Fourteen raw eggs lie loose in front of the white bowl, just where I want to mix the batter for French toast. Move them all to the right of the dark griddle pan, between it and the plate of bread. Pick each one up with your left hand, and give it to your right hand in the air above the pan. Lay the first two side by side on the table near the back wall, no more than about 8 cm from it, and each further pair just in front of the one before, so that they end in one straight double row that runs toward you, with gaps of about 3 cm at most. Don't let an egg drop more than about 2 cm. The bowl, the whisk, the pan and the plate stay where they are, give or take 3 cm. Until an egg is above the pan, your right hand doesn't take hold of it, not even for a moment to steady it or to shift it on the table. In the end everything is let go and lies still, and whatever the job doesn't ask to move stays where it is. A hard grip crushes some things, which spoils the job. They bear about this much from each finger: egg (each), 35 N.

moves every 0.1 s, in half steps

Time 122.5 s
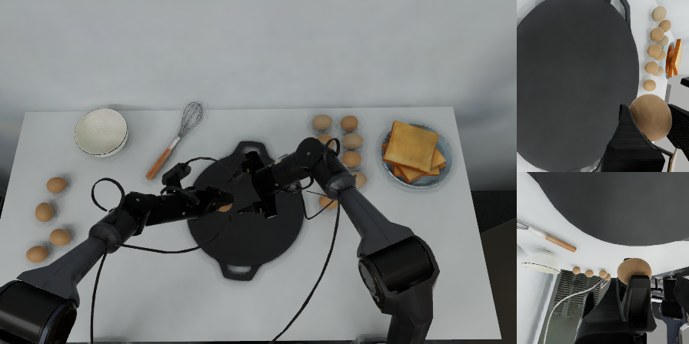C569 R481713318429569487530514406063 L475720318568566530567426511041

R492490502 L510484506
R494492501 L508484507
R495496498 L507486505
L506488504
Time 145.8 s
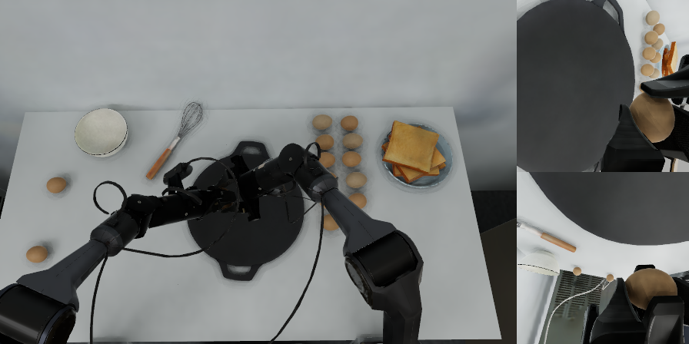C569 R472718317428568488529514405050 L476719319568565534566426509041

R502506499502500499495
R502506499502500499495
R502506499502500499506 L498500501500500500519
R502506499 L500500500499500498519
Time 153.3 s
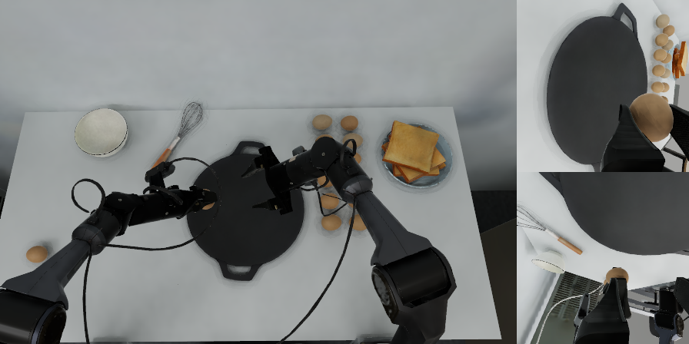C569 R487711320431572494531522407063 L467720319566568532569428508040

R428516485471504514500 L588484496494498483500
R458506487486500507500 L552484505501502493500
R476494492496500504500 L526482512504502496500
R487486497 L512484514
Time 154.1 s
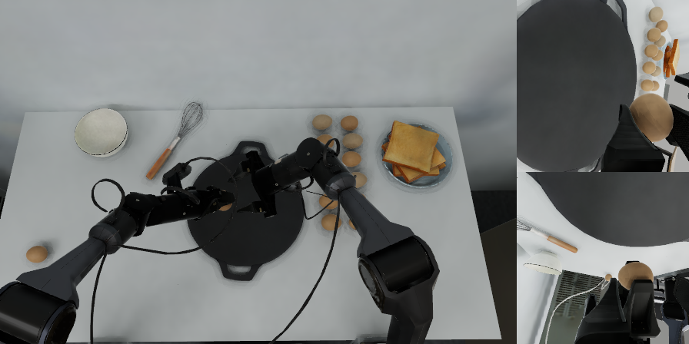C569 R481714318428569488529514405063 L476719318569565531566426510040

R495488498 L504492504
R497490499 L503496501
R499492498
R500494500
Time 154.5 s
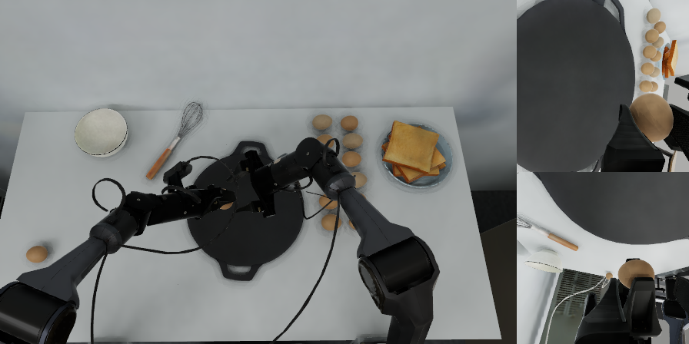C569 R480713318428568489529515405063 L476719319569565532566425510040

hold
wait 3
R489510496
R478520496
R469528496
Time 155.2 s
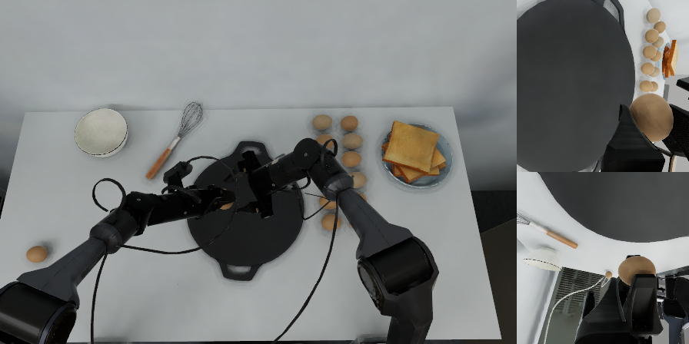C569 R478712317428568488529515406063 L476719319569565532566426509040

R465540497
R470542502499500498495
R474540502499500498495
R486530503499500498492
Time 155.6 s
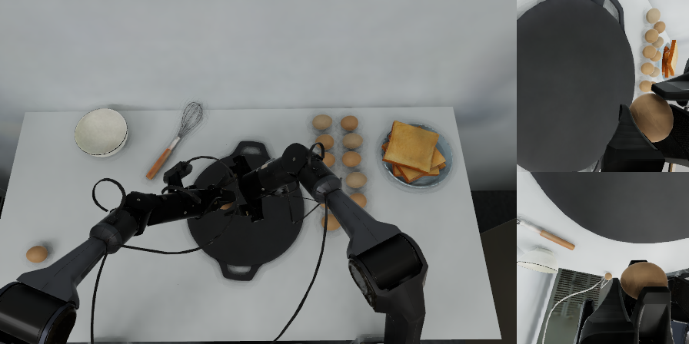C569 R473716316428568487530514406058 L476719319569565532566425509040

R494522505499502498492
R499516507501502497492
R498516505501502497492
R499516503499500498492
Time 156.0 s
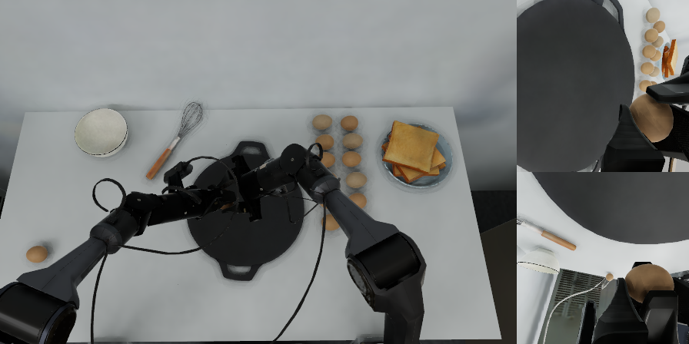C569 R473717317427568488529515406047 L476718319569565532566425509040

R501516502499500498492
R500516500499500498495
R500514500499500498495
R500514500499500498506 L500498500499500498519
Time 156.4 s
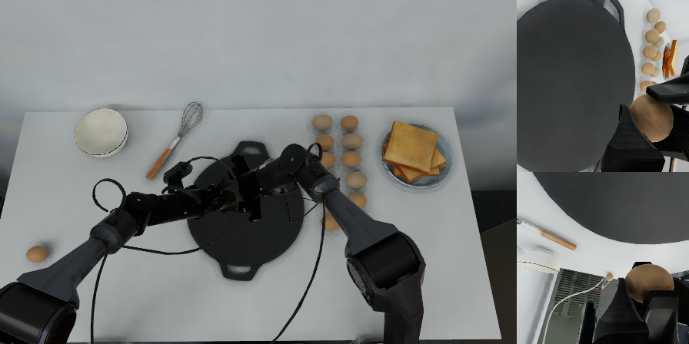C569 R473717317427568488529515406047 L476719319569565532566426509040

R502512499 L500498500499500498519
R502508499 L500498500499500498512
R502496499
R502494499
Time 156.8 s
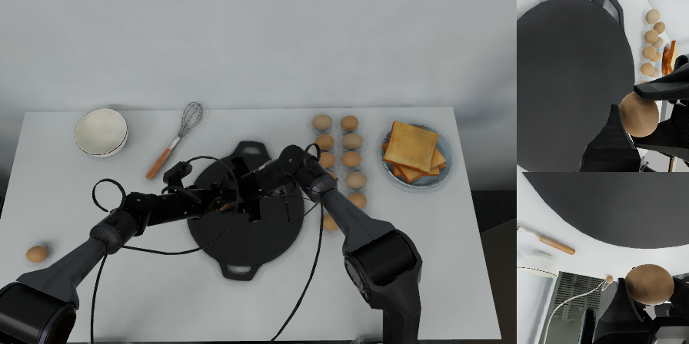C569 R473719317428568488529514405047 L476718319569565532566425509059

R502494499
R502494499
R516504505 L480480487
R530514512500502500500 L455460478
R566520503508496489500 L404458465496486502500
R597520492518492478500 L364472456491470504500
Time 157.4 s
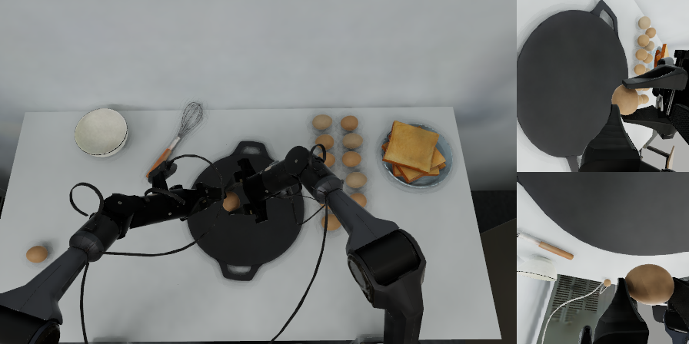C569 R478722317430571488531515406047 L467711316569563536564424511059

R609510481533480468500 L333498452482456509500
R609502477545470464500 L324510452477450512500
R601500479548462462500 L320516453469444513500
R596502477548458462500 L321520451464440513500
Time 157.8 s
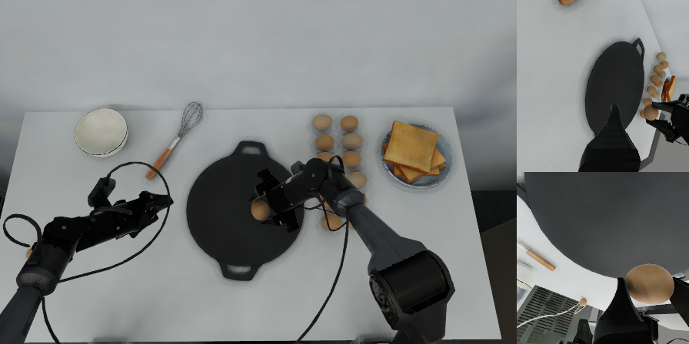C569 R495723312447585494551526418047 L438709310554571546560430538059

R592502479547456461500 L319524452461434515500
R590502479546454462500 L320528449457432517500
R587500481546452462500 L318530450453430517500
R583500479543450461500 L317528451451428518500
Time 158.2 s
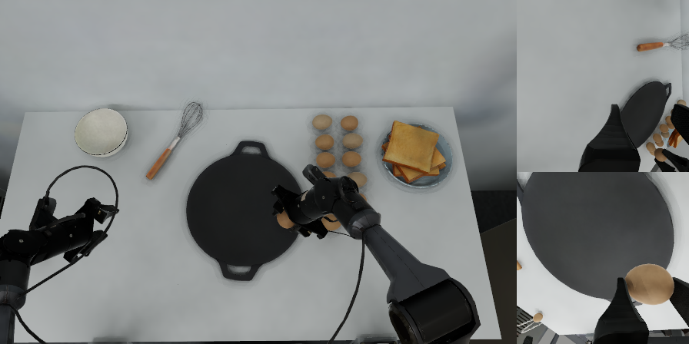C569 R510724307466594503575529441047 L409712303530585544544447572059

R582500477541448462500 L316528453449428519500
R583502479538446461500 L316536453445430516500
R587502477536444460500 L318546454443432515500
R589504476533444459500 L322550453445434514500
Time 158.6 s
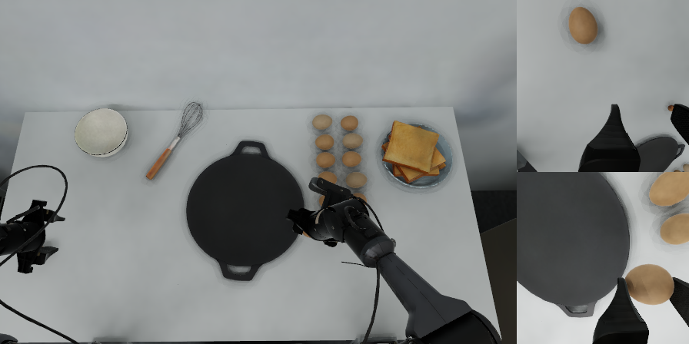C569 R524725301484598514594519472047 L380717297508596525514474595059

R590510475527448460500 L349562457447444511500
R590516475522450460500 L371570462452454506500
R563528487514464470500 L420572475464472504500
R535536498509478482500 L456570484477486503500
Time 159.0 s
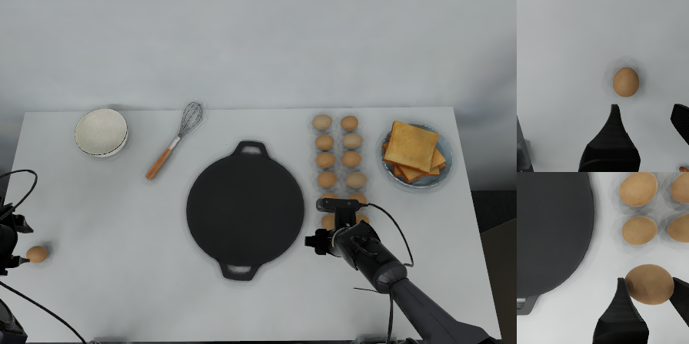C569 R536729296499598521600501497047 L362727292503600502492498600059

R513524507505490493500 L480546492487494502500
R503512510504496498500 L487526497
R502506508 L489512501
R502504508 L489510501
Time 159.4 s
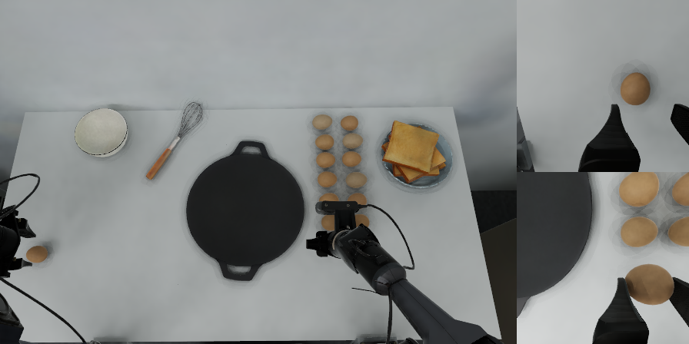C569 R537730296500597522600500500047 L362730291504600498490502599059

R503504505 L489508501
R503504505 L489508501
R503504505 L492508502
R502502504 L496506500
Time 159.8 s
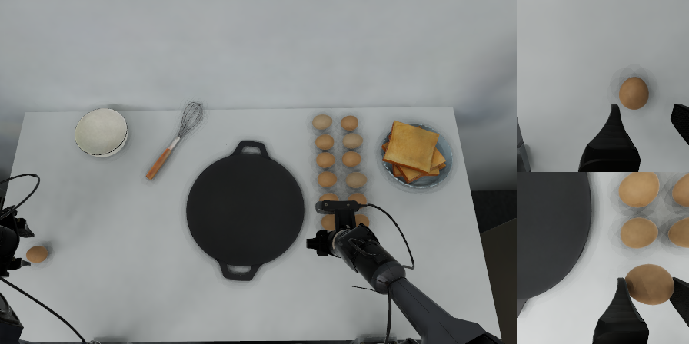C569 R537731296500597522600500500047 L360731291502600498490502599059

L497504499
hold
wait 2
R501518497488500499500 L502522499500502500500
R501536493478500500500 L502542499
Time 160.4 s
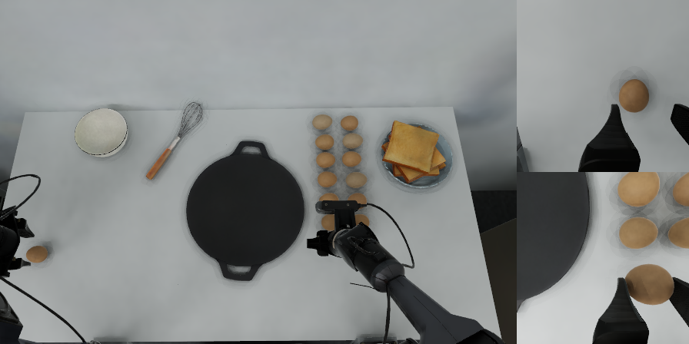C569 R538732297501598522600499501047 L360732291502600498490502599059

R499550494480500501500 L502556499
R495552494487502502500 L503558501500504500500
R493544499 L503548501501504502495
R495538498 L502538504501504502495
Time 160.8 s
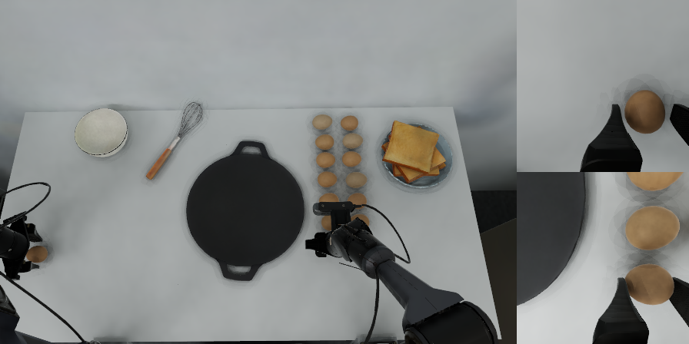C569 R538741296501599513600499502047 L360741291502600498490502599056

R498524496499502503514 L501522502500502500492
R499512498501502502509 L501510502500502500492
R500506496 L503502501500502500492
R500504496 L503500501500502500492
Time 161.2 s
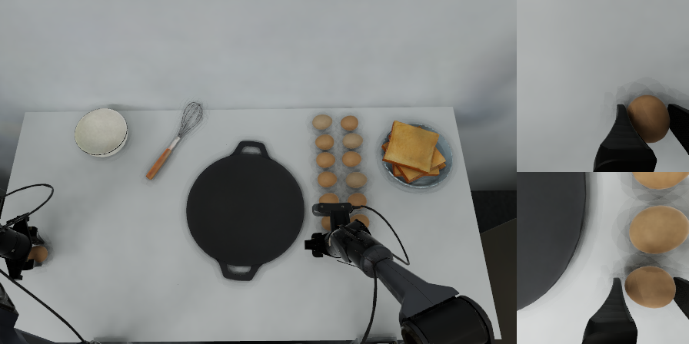C569 R537743296500599514600500502056 L360743291501600498490502599045

R502504495 L503500501500502500492
R502502495 L502500499500502500492
R502502495 L502500499500502500492
R500502496 L502500499500502500495
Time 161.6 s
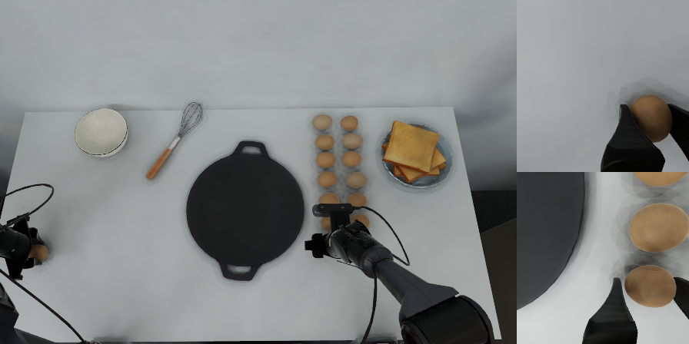C569 R538743296500599514600499502056 L360743291501600498490502600040

L502500499500502500495
R499468498 L502468499502502499506
R500434500 L504434498
R478402513509510513500 L548410512514516502500
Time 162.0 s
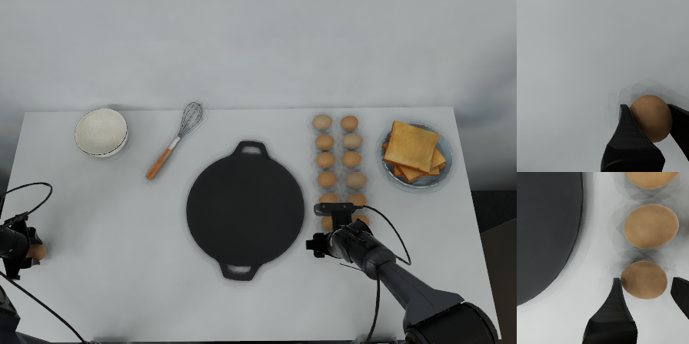C569 R538738296501599513600499500056 L361739291501600499493501600040

R455384527518520527500 L593398525525530501500
R433394536513538538500 L640418538537546493500
R420408540502550544500 L668442541538554483500
R415426536487556547500 L679460545542560477500
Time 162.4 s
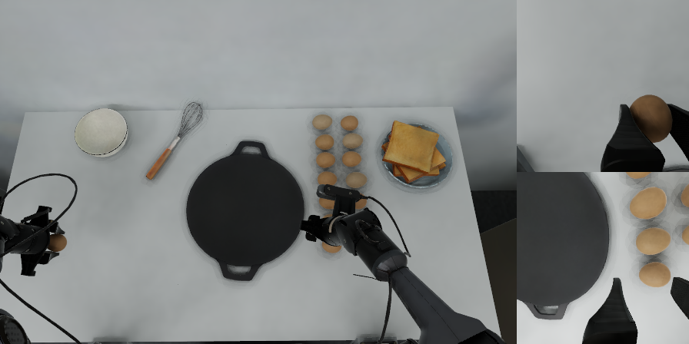C569 R531725301489597520598514484056 L379727295504599514514486598040

R414434534481556547500 L681466548546564475500
R415446531472554547500 L679470554547564474500
R417452530468552547500 L677472555547564474500
R417456530465550547504 L677472555546564475500
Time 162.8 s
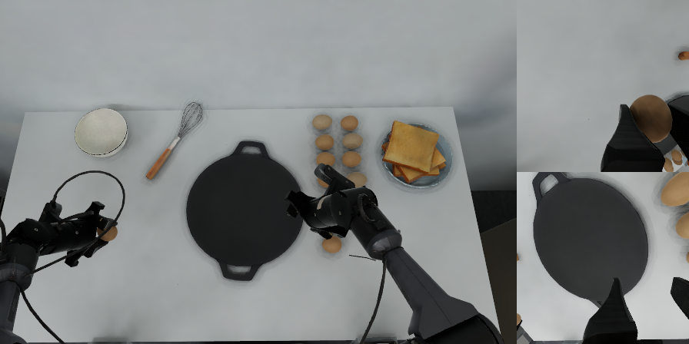C569 R518716307470594515582533453056 L409724301527592529545461580040

R416456533463550547500 L679472554544562476500
R411458533459546547500 L679474554542560477500
R410458534454544547500 L678478552538558479500
R403462533450538547500 L678480552537552479500
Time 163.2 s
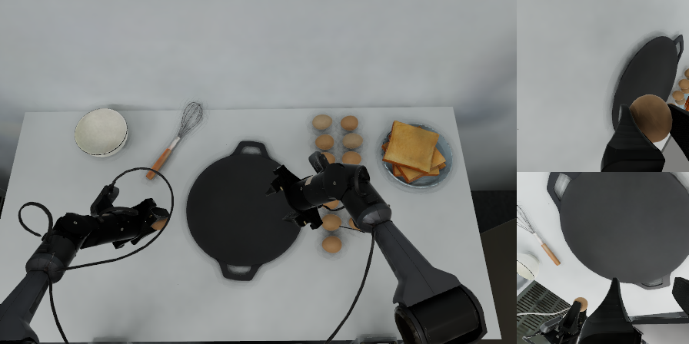C569 R504711313451587507556537426060 L438722308550580533563440549040

R397464531447534547500 L678476556538548481500
R394478526447528542505 L662472555537540484500
R392488521445522538505 L644472551533534486500
R411502509460514527500 L613472542523524488500
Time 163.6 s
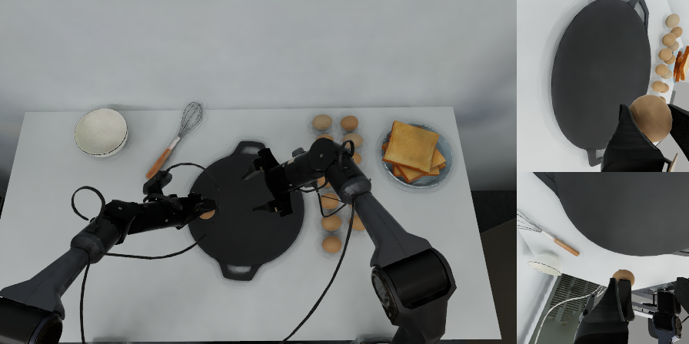C569 R487711319433573493532520407064 L467721315565569531568428517040

R427510496473506518500 L591474535517518489500
R455502491487500511500 L554478527512508492500
R473492496497498508500 L528480520508502494500
R484484499501500506500 L511482517504500496500
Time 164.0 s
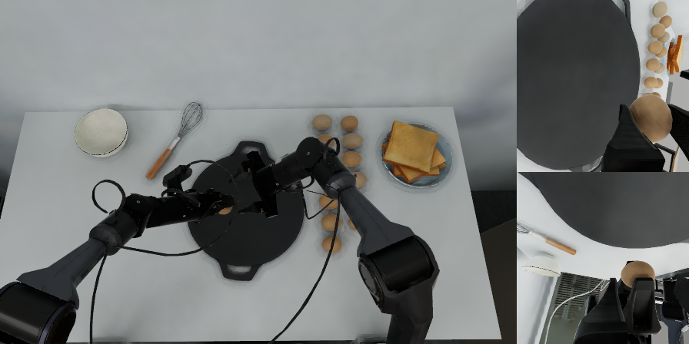C569 R482714318430570487530513405064 L475721317568567530567427510040

R487482502 L508482516504498496500
R487484502 L507482514502498495500
R489482501 L506482513
R489484501 L507486510
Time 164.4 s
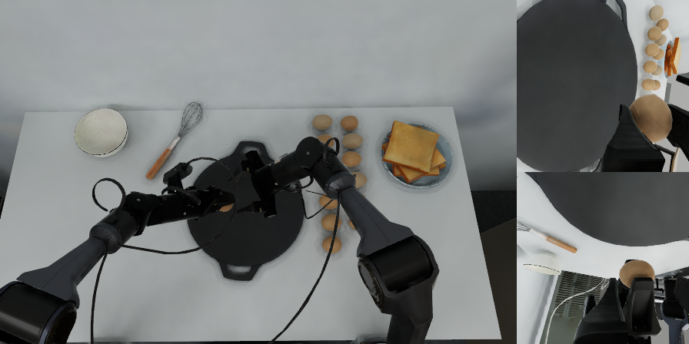C569 R481713318429569488529513405064 L476719318569566531567426509040

R494488501 L504490504
R497492499 L503496501
R500496500
hold
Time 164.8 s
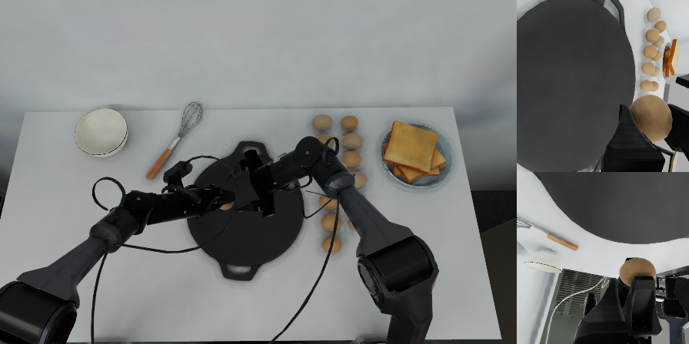C569 R480712318428569488529514405064 L476719319569565531566426509040

hold
hold
hold
hold
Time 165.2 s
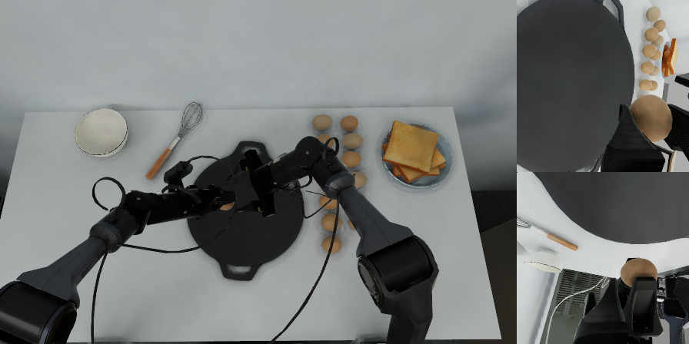C569 R480712318428568488529514405064 L476718319570565531566425509040

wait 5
R489512496
R479522495
R471532492
R469542491
R473546491496502497495
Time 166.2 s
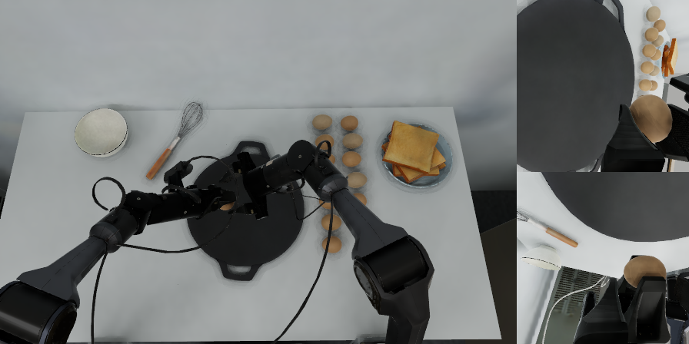C569 R475714317427568489530517406063 L476718319570565531566425509040

R477546494495502498495
R487536497496502497492
R495528498496500497492
R499522498496500497492
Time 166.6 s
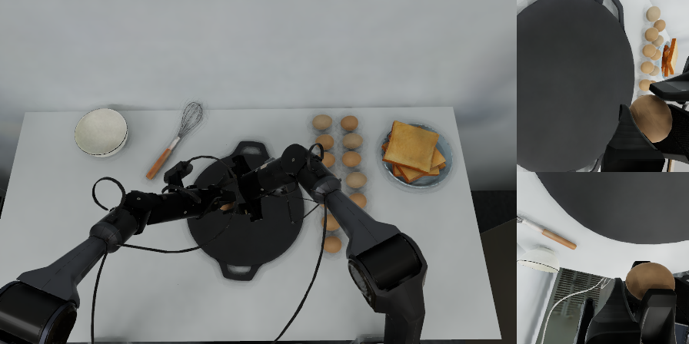C569 R473716317427568489530516406053 L476718319570565531566425509040

R501520497496502497492
R501520497496502497492
R501520497496502497492
R502518499496500497492
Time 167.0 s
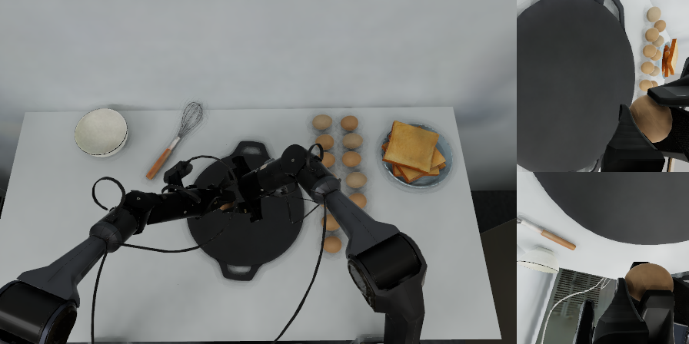C569 R473717317427568489530516406047 L476719319569565531566425509040

R501516497496500497495
R501514497496500497495
R502510499497500499506 L500494500502500499519
R502510499 L500494500502500499519
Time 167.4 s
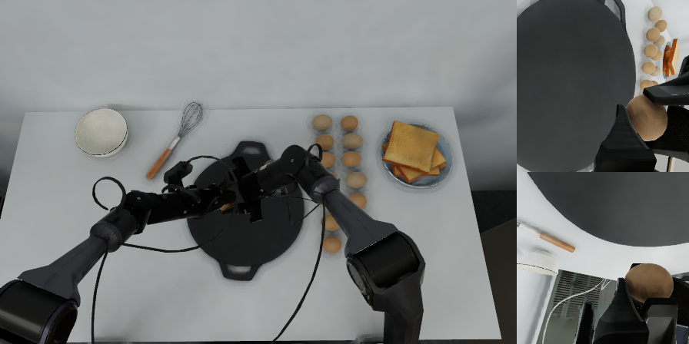C569 R473718317428568488530515406047 L476719319569565531566425510047

R502506499 L500496500502500499512
R500492500
R500490500
R500492500
